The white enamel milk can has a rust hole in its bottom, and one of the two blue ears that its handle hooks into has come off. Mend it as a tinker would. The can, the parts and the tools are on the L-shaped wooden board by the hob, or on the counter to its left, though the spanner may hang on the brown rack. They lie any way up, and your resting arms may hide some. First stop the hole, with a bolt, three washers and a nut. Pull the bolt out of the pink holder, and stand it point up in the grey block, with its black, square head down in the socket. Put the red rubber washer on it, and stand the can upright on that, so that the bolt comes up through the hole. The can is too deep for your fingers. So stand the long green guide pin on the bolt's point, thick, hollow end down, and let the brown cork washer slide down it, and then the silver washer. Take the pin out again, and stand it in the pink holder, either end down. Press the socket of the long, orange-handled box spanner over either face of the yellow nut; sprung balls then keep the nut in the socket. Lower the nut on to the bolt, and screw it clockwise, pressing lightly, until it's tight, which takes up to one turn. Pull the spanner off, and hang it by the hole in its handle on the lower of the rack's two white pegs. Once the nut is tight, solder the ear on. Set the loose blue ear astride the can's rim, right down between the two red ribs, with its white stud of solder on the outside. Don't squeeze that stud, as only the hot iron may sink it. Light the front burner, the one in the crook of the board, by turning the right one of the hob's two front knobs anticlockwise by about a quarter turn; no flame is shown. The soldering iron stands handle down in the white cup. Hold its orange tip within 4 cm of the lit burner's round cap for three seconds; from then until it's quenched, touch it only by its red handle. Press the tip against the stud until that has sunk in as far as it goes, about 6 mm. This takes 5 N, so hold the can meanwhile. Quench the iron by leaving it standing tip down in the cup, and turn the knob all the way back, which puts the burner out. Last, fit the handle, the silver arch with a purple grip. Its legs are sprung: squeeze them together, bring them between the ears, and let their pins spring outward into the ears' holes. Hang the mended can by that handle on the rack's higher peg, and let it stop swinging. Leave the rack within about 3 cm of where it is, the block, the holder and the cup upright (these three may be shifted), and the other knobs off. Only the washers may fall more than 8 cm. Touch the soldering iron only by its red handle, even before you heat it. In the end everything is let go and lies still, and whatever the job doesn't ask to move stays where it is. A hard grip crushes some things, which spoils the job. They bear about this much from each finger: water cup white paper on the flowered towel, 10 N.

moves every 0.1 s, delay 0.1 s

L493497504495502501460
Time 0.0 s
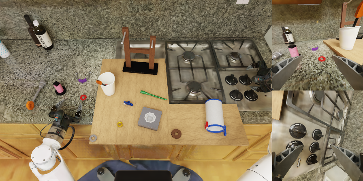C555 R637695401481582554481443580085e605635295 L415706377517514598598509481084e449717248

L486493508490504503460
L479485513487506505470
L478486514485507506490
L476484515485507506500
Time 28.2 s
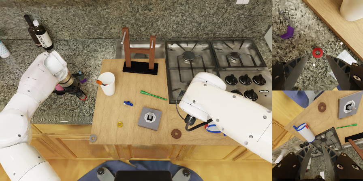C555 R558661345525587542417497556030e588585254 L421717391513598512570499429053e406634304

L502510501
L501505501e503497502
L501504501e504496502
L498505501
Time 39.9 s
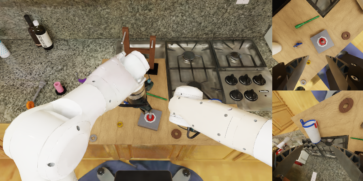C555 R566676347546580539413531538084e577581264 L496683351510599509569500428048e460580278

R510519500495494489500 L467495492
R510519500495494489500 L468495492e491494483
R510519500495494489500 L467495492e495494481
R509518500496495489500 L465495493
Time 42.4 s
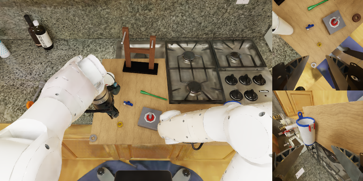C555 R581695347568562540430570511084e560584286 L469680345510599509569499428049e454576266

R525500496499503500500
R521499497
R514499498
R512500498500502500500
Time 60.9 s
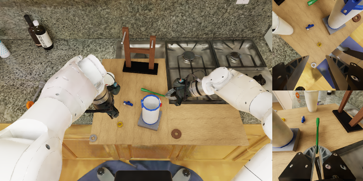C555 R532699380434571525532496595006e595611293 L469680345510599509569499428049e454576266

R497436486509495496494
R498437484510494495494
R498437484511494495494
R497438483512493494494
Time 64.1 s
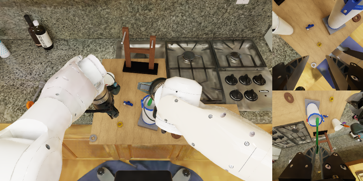C555 R515638352496573568402485510006e575579245 L469680345510599509569499428049e454576266

R494501503501496493494
R495501502501497494494
R495500503501497494494
R494500504501496493494
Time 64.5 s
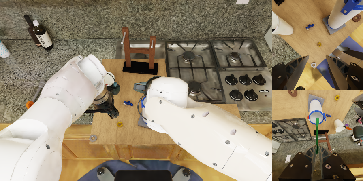C555 R514638354499572569400494505006e570577247 L469680345510599509569499428049e454576266

R494500504501496493494
R495500503501497495494
R497500501500499497494
R498501499
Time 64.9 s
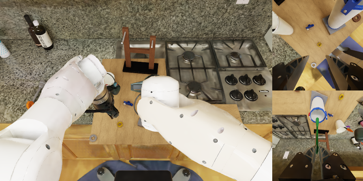C555 R512637356501571570400500502006e568576248 L469680345510599509569499428049e454576266

R498501498
R499501498
R499501498
hold
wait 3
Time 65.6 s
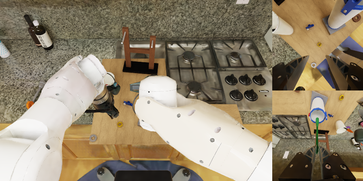C555 R512638355502571570400501502006e567576249 L469680345510599509569499428049e454576266

R500512500
R500525500501500501494
R501534500
R503537500
R502537500
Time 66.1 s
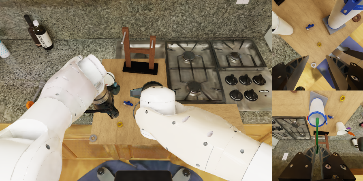C555 R512648356501570571400500502006e566576250 L469680345510599509569499428049e454576266

R502534499500499500494
R502523499
R502519500
R501517501
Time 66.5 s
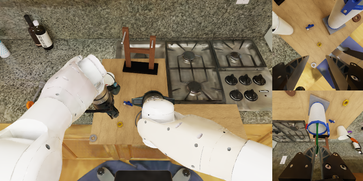C555 R512658355500570572400499501006e565576253 L469680345510599509569499428049e454576266

R501516500
R501512500
R501511501
R501511501
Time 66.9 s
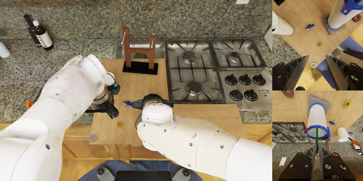C555 R512663355500570571400500501006e563575255 L469680345510599509569499428049e454576266

R501510501
R501508500e501501508
R501508500e501501508
R500508500
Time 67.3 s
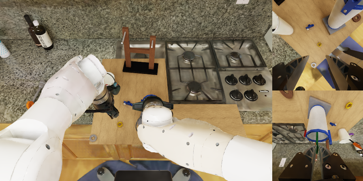C555 R512667355501570571400500501006e563575257 L469680345510599509569499428049e454576266

R500507500
R500505501
R500503501
hold
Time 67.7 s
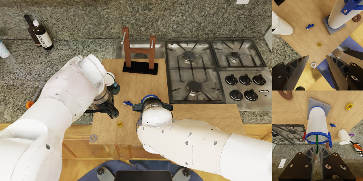C555 R512668355500570571400500501006e562575258 L469680345510599509569499428049e454576266

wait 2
R501501500500501500519
R500501500500501500519
R500500500500500500514
hold
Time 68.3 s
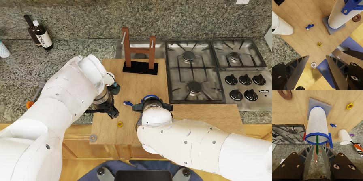C555 R512669355501570571400500501024e562575258 L469680345510599509569499428049e454576266

hold
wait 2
R500486492
R500473484
R505467481497500501500
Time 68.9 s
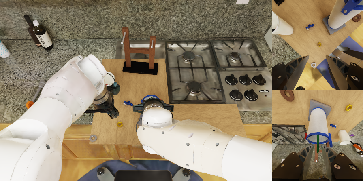C555 R513664352501571570400501501024e566576255 L469680345510599509569499428049e454576266

R513471479493500501500
R519489484490500502540
R523509488487500502540
R519514492489501501528
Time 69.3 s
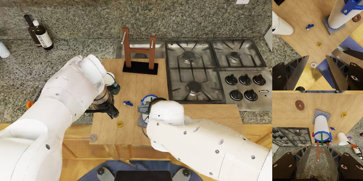C555 R520661344501581559400501500057e575578250 L469680345510599509569499428049e454576266

R516517494491501501509
R518525492489500500500
R520529491488500500500
R519529491488500500500e517509517
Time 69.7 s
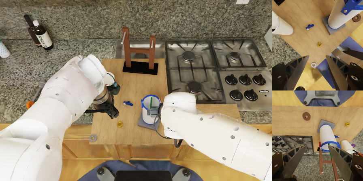C555 R527670341501589546400501501065e580581254 L469680345510599509569499428049e454576266

R519530491488500501500e517510518
R519530491488501501500
R517530492490501501500
R514530493491500500500
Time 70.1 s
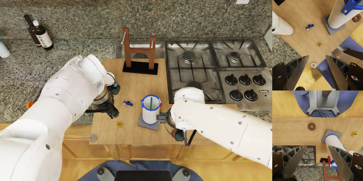C555 R535681338501595532400500501065e585584260 L469680345510599509569499428049e454576266

R512528492492500500500
R509521495494500500500
R506517496495500500500
R505515497496500500500
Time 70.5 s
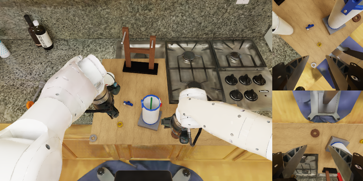C555 R539691336501597523400501501065e588586265 L469680345510599509569499428049e454576266

R505513497497500500500e507507509
R504511498497500501500e507506507
R502509498
R503507498498500500500
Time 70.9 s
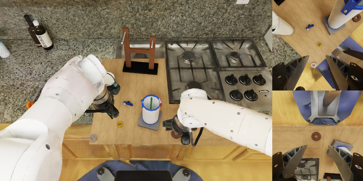C555 R541695335500598520400500501065e589588267 L469680345510599509569499428049e454576266

R503507498
R503507499
R502507499498500500500
R502505499
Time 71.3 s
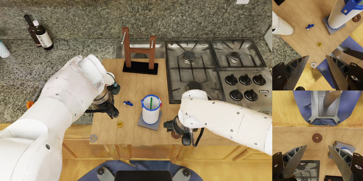C555 R541697334500598518400500500065e589589269 L469680345510599509569499428049e454576266

R502503500
R501501499
R500501499
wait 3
R500513502
R500523503
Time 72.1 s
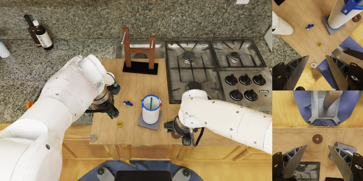C555 R542699335500598518400500501065e590589271 L469680345510599509569499428049e454576266

R501520500
R501516500
R500515502
R500512501
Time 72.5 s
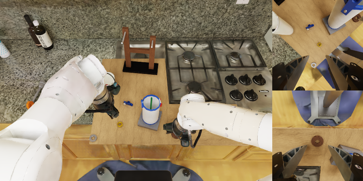C555 R542707336500598517400500501065e589591275 L469680345510599509569499428049e454576266

R501510501
R501510502
R501510501
R500506501
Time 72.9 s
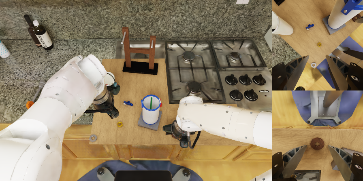C555 R542711336500599517400500501065e589592278 L469680345510599509569499428049e454576266

R500505501
R500505502
R501506502
R501507502
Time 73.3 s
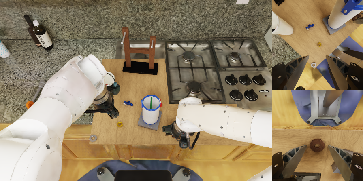C555 R542713337500599517400500500065e589593280 L469680345510599509569499428049e454576266

R501505501
R500502500500500500495
R500501501500500500495
R500501501500500500490
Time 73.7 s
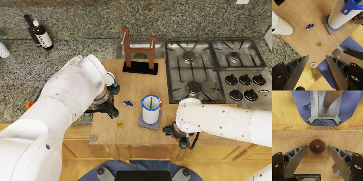C555 R542714337500599517400500501061e588593281 L469680345510599509569499428049e454576266

R501500501500500500490
R501500501500500499490
R500500501500500500490
R500500500500500500490
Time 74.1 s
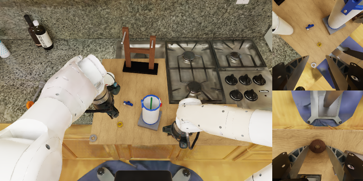C555 R542714337500599517400500501047e588594281 L469680345510599509569499428049e454576266

R500500500500500500490
R500500500500500500490
R500500500500500500495
R500500500500500500495
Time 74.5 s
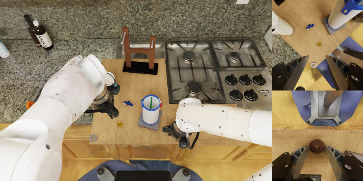C555 R542714337500599517400500501045e588593281 L469680345510599509569499428049e454576266

R500500500500500500495
R500500500500500500505
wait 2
R500482500
R500465501
R498449513502502499500
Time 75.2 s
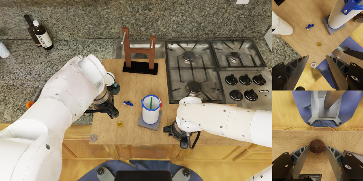C555 R542708336501599515400501500045e588591278 L469680345510599509569499428049e454576266

R498443519502503498500
R496441523503503497500
R496441523503503497500
R492443523502502497500e479487495
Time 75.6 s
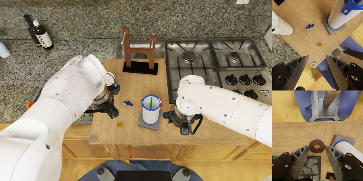C555 R541686343504599516400503505045e582586272 L469680345510599509569499428049e454576266

R488444524502503498500e477489501
R479448523
R473451523
R469464517501499500500
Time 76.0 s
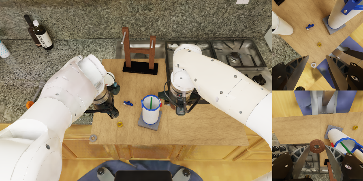C555 R533664351505598517400504508045e573582272 L469680345510599509569499428049e454576266

R469478512501498500500e481500516
R472485508500498500500e487503517
R480491506499498501500
R483499503
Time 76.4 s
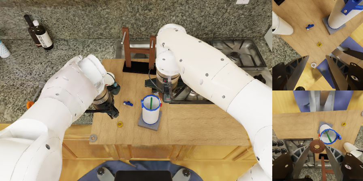C555 R523656355503598517400503505045e566581277 L469680345510599509569499428049e454576266

R483505501500498501500
R484506500
R489505500499498501500
R489504500e500504508
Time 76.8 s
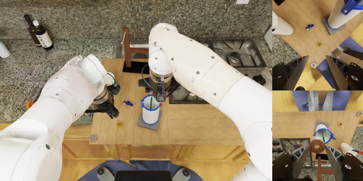C555 R517658356502599517400501503045e564581279 L469680345510599509569499428049e454576266

R491503501
R493503501
R494503501500499500500
R492503500
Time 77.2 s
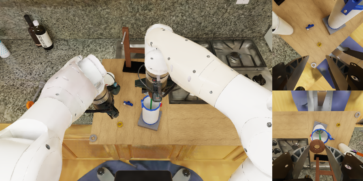C555 R514659356501599516400501502045e563582281 L469680345510599509569499428049e454576266

R493502500
R496501500e502502503
R497501500e504502503
hold
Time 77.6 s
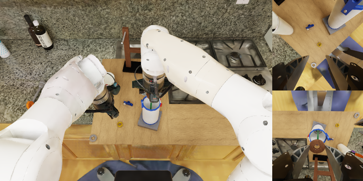C555 R512659356501599516400501501045e562583282 L469680345510599509569499428049e454576266

hold
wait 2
R499505500501500501500
R499510500
R499509499500499500500
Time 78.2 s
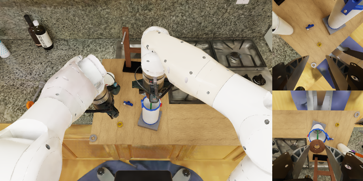C555 R512661356500598517400500501045e563583283 L469680345510599509569499428049e454576266

R499507500
R499507499
R499508499
R500508499
